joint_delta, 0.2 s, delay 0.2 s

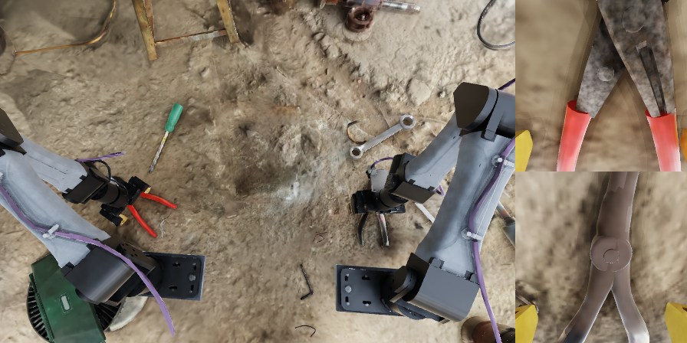R joints -19 164 50 23 0 -24, 210 -305 24, -2 0 -100, 9 -100 0, 82. L joints 50 163 62 9 0 -10, 174 438 22, -2 -4 -100, 87 -50 0, 93. Camera 57 2 876, 27 6 -96, 6 -100 -4

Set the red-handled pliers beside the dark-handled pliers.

R426293430374500333501 L493513503529499508500
